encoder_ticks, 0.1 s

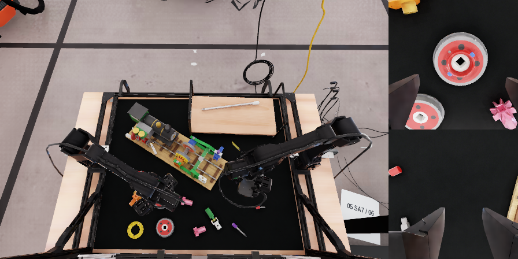R joints 16 91 63 -53 -9 -54, -110 -172 107, -20 12 -97, 34 94 4, 34. L joints -28 108 74 -57 0 -162, -158 160 68, 0 0 -100, 70 -72 0, 79. Camera -297 6 1043, 41 1 -91, 1 -100 -1
2230,3082,2760,1451,1942,1438,34,1734,3274,2892,1402,2050,206,79

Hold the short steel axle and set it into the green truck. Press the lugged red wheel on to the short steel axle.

2236,3061,2738,1437,1956,1431,34,1734,3274,2892,1402,2050,206,80
